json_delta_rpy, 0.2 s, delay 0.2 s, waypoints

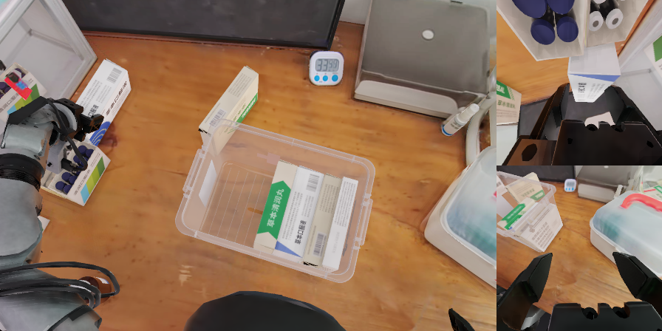R 172 -269 190, 72 36 -59, 40 -92 -8, 82. L 359 391 89, 60 7 -80, 17 96 21, 48. Camera 111 31 722, 32 8 -94, 23 -97 0

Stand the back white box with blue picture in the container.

{"right": {"position": {"x": 0.0, "y": -0.1, "z": 0.1}}, "left": {"position": {"x": -2.4, "y": 2.0, "z": -2.7}, "rotation": {"roll": -0.4, "pitch": 0.1, "yaw": 0.5}, "grip": 0.05}}
